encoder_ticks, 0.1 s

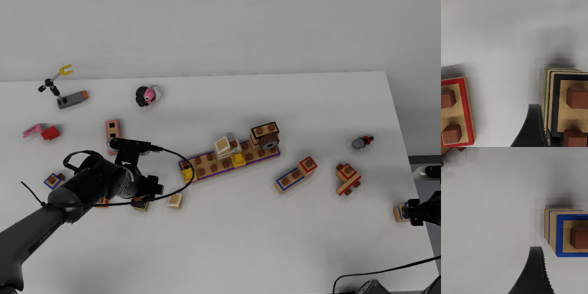R joints -50 77 -39 16 48 -59, 189 -452 89, 25 1 -97, 0 -100 0, 59. L joints -25 89 -49 5 39 -17, 283 168 76, 25 -7 -97, -23 -97 1, 58. Camera 5 1 853, 43 -3 -90, -6 -100 1
1477,2927,1600,2231,2593,1374,59,1767,3063,1488,2106,2492,1849,58

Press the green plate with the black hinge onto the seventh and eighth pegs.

1477,2927,1600,2231,2593,1374,58,1770,3093,1502,2118,2445,1856,58
